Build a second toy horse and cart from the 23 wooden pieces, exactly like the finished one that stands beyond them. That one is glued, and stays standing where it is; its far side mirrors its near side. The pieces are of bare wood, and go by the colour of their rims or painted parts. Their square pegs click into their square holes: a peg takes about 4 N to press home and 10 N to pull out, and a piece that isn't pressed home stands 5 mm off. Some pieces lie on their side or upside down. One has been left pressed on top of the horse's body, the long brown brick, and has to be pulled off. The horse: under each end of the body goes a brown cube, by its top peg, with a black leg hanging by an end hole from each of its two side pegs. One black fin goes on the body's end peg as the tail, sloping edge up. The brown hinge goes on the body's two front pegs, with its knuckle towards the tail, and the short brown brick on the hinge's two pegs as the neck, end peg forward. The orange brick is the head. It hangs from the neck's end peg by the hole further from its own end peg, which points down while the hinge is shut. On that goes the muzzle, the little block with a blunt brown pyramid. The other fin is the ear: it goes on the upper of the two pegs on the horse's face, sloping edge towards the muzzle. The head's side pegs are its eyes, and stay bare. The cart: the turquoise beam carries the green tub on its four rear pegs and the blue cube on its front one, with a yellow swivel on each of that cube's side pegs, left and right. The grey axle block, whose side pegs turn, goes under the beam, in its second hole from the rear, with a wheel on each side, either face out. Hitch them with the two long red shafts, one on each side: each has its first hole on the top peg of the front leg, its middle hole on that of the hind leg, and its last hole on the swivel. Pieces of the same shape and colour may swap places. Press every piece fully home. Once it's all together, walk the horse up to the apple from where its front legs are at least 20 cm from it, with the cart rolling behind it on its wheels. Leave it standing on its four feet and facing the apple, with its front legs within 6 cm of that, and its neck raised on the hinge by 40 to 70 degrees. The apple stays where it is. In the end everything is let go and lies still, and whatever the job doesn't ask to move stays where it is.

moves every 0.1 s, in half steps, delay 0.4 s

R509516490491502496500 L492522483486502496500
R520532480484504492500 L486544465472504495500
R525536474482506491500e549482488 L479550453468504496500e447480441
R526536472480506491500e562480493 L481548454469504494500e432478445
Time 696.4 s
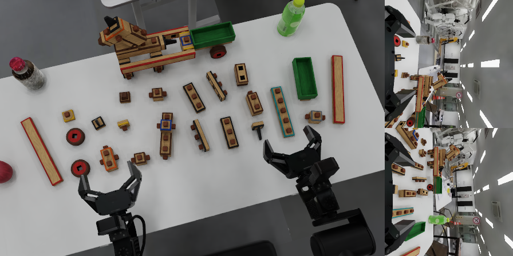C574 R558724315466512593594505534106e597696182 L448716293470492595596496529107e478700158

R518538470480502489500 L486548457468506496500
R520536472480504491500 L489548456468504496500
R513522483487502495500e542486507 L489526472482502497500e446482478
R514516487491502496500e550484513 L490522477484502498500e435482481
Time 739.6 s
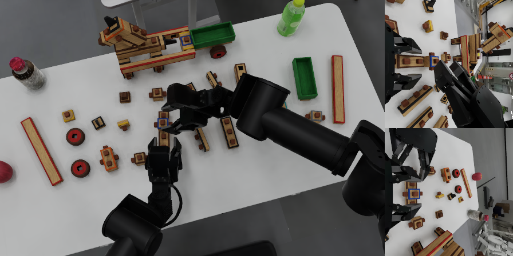C574 R482737323426568499498500600049e584670271 L482750313500550586600500500049e443697192

L492488498
L494492500
L493494502
L493494504
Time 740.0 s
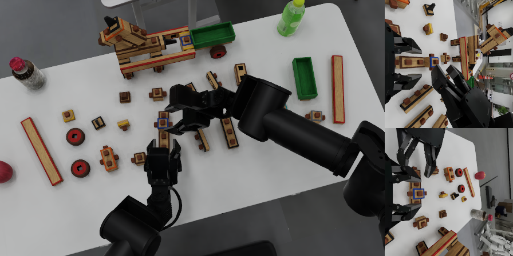C574 R484739323428569499499500600049e585670271 L482747311500551586600500500049e441697191

L493494504
L493494502
L495496503
L497498503
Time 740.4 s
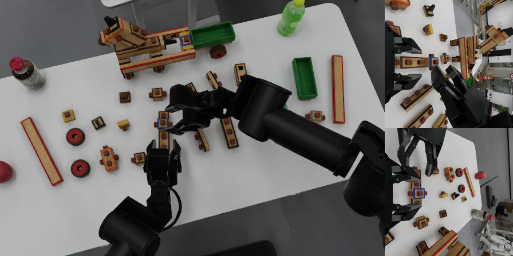C574 R484739323428569500499500600049e585670271 L482747310500551586600500500049e441696190

hold
hold
hold
hold
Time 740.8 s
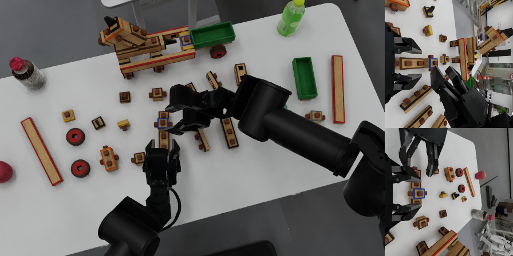C574 R484739323428569499499500600049e585670271 L481747311499551586600501501049e440696190

hold
R508492502515494500500 L501500498
R515482506531490500500
R523478506535488501500 L501500496
R524480504535488501500 L501502496
R524482504535488499500 L502502494
R522482502533488498500 L500504494
R522480504535488499500 L500504494
R521478506535488499500 L500502494
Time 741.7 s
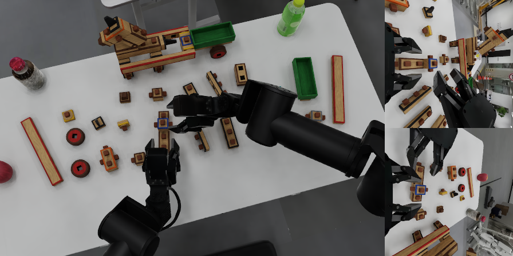C574 R487734325427568511492475597049e593669270 L481746311499550586600501501049e440696190

R522480504535488499500 L502502494
R521480506535488499500 L502502494
R520482503533486498500 L502504494
R516482502533486498500 L502504494
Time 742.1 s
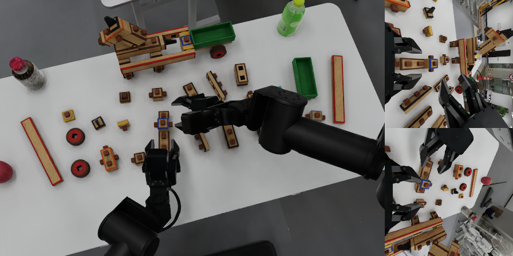C574 R490731326427565521484454587049e600667270 L481746310499550586600500501049e440696190

R514486502533484498500e520498493 L500504494500498500500
R511488499532482498500e517500492 L500504494
R509494498530482497500 L502504492
R507496496530480495500 L503502495
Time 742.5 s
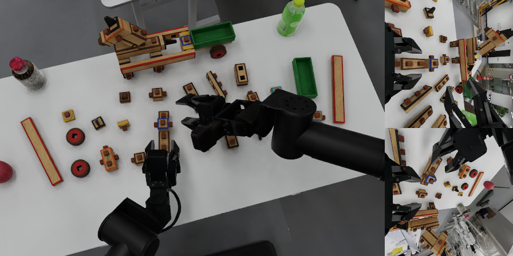C574 R494727327425558530476433570049e606665269 L481746310499550586600500501049e440696190

R505498497528480495500 L503502495
R502498499528478495500 L502502494
R497502495529476493500 L502502494
R493504494527476491500 L502502494
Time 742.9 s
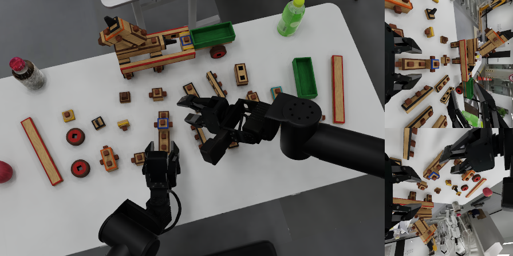C574 R495724326421552533467419548049e608664268 L481747309498550586600500502049e440696189

R488504491525474490500 L502502494
R488506491523474490500 L502502494
R487508493523474490500 L502502494
R486506492525472492500 L501502496
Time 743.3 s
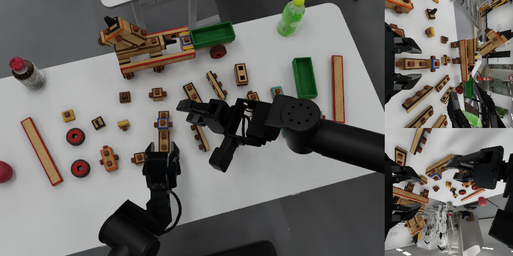C574 R494724324418548529456413519049e608662270 L481747308498550586600500502049e440696189

R487506495525474492500 L501502496
R489510495525474490500 L501502496
R491510496525474490500 L501502496
R490510497525474490500 L501500496
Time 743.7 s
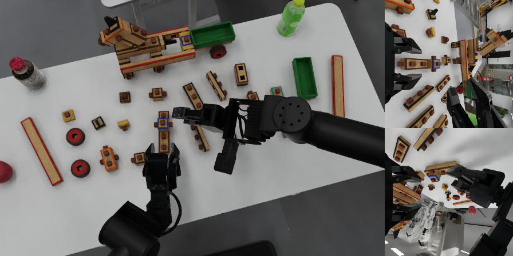C574 R491725322415549521449414493049e604659273 L481747308498550586600500502049e440696188

R492510500525474490500 L501500496
R491510502525474490500 L501502496
R493512504525474490500 L499502496
R495512503525474492500 L499502496
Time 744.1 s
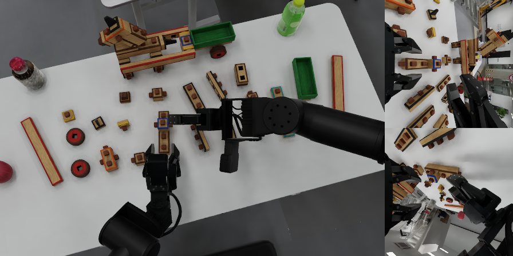C574 R489728320415552514447422467049e599656276 L481747307498550586600500502049e440696188

R497514505525476492500e478496505 L501500496
R496516507525476490500 L501500496
R494514507525476492500 L501500496
R497514505527474492500 L499502496
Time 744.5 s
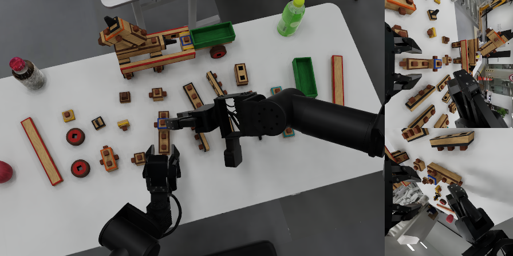C574 R487730320417555507452434443049e593654278 L481748307498550586600500502049e440696187

R498514508527474492500
R498514508527476491500 L501500496
R496514509527476491500 L501500496
R496514507525474492500 L501500496500498500500
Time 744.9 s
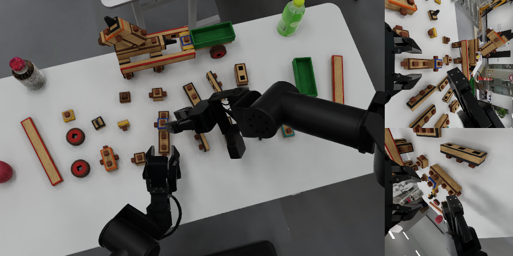C574 R486733320419558503459447425049e589653279 L481748306498550586600500502049e440696187

R497514510527474492500 L501500496
R497514510527476492500 L503500497
R498510506516486496500
R498508506514488495500
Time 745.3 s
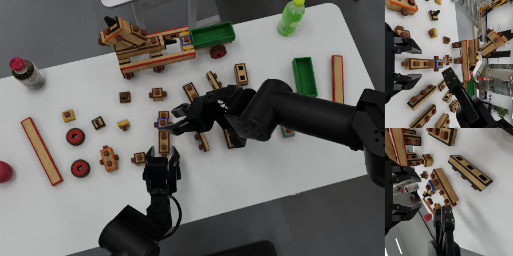C574 R486736321422563500473466410049e584652280 L481748305498550586600501502049e440696186

R500512508520482493500 L501500498
R498508506516486494500
R498508506516484494500
R498510508522478493500 L501500498
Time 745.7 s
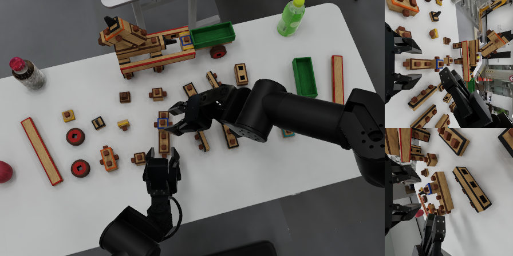C574 R485738322425566498486481403049e580651280 L481748305497551586600501503049e440696186

R498508508516486496500e493510496
R501504504504496499500e501510496
hold
R503504503
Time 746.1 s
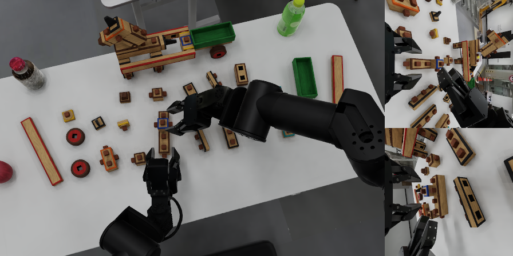C574 R484741323429570497501498400049e577651280 L481748305497550586600500503049e440696186

R503502503
hold
hold
hold
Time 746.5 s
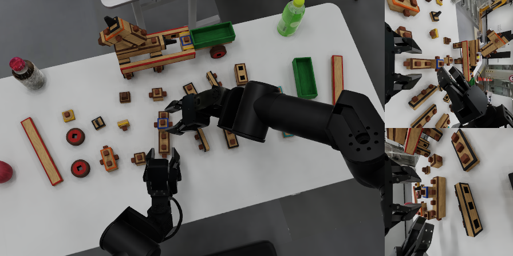C574 R484741324429570497504500400049e576652280 L481748305497550586600500503049e440696186

hold
R490512499 L499514520
R482522499 L498524539
R476522496 L499522543
R480518497 L498514539
R484514498 L500512531
R486512498 L499510527
